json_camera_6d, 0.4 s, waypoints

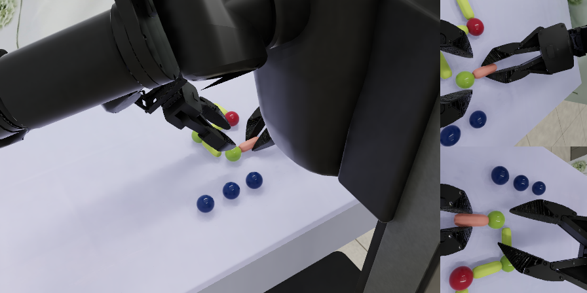R 70 -6 1151, -57 79 23, -57 -58 59, 18. L 19 -21 1108, 66 43 61, 18 70 -69, 51. Camera 823, 0 -71 -70
{"right": {"position": [0.070, -0.006, 1.151], "rotation": [-0.598, -0.203, -0.775, -0.566, -0.578, 0.588], "gripper": 0.018}, "left": {"position": [0.019, -0.021, 1.108], "rotation": [0.725, -0.571, -0.385, 0.184, 0.700, -0.690], "gripper": 0.051}}

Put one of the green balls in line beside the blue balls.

{"right": {"position": [0.069, -0.007, 1.151], "rotation": [-0.591, -0.198, -0.782, -0.575, -0.576, 0.581], "gripper": 0.007}, "left": {"position": [0.027, 0.006, 1.123], "rotation": [0.687, -0.643, -0.338, 0.293, 0.671, -0.681], "gripper": 0.053}}
